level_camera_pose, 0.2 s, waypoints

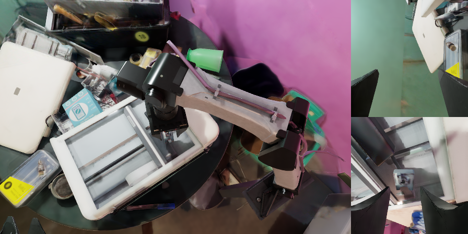R -16 597 164, -3 100 0, 98 3 21, 43. L -344 574 -59, 7 12 99, 4 99 -12, 86. Camera 764, 1 94 33, 100 -1 0
R496649291497600500598503521043 L414643235507512599504599488086

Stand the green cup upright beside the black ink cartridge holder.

R497640292481598500593518531043 L414643235507512599504599488087
